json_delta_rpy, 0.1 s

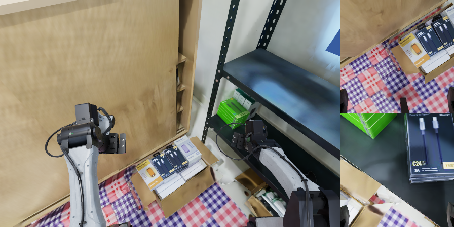R 360 -298 525, 58 -25 -78, -38 -93 1, 97. L 272 291 688, 44 -1 -90, 0 -100 1, 98. Camera -90 72 1264, 66 -1 -75, -4 -100 -2

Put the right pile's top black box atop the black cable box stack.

{"done": true}
